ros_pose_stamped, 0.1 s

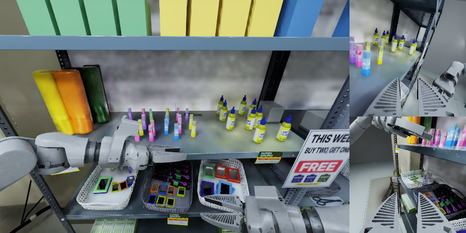R 330 -85 279, 35 87 -36, 93 -37 0, 50. L 424 8 424, 32 -90 -30, -88 -39 26, 45. Base. Camera 54 23 749, 89 0 -45, 0 -100 0
right_pose: {position: {x: 0.3300, y: -0.0850, z: 0.2786}, orientation: {x: -0.683, y: -0.460, z: -0.469, w: 0.319}}
right_gripper: {position: 0.0495}
left_pose: {position: {x: 0.4238, y: 0.0078, z: 0.4240}, orientation: {x: 0.714, y: -0.371, z: 0.433, w: 0.407}}
left_gripper: {position: 0.0445}
base: {forward: 0.0000, left: 0.0000, turn_left: 0.000}

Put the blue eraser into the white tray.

right_pose: {position: {x: 0.3300, y: -0.0851, z: 0.2787}, orientation: {x: -0.683, y: -0.460, z: -0.470, w: 0.318}}
right_gripper: {position: 0.0500}
left_pose: {position: {x: 0.4536, y: 0.0100, z: 0.4362}, orientation: {x: 0.732, y: -0.385, z: 0.435, w: 0.356}}
left_gripper: {position: 0.0456}
base: {forward: 0.0000, left: 0.0000, turn_left: -0.001}
